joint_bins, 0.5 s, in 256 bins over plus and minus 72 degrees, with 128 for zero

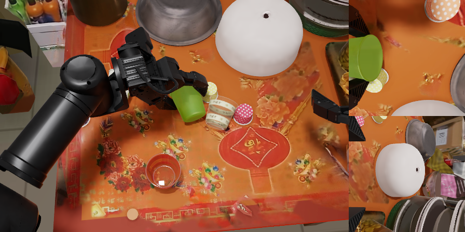R joints 4 -14 -22 -139 11 73 49, 482 -344 149, 78 22 -58, 27 -96 0, 108. L joints -55 16 -53 -63 133 43 62, 533 -45 31, 9 -43 -90, 18 -88 44, 75. Camera 152 23 782, 41 -4 -91, -9 -100 0

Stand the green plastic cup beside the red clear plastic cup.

128 128 128 128 128 128 128 255 137 147 132 86 110 128 111 146
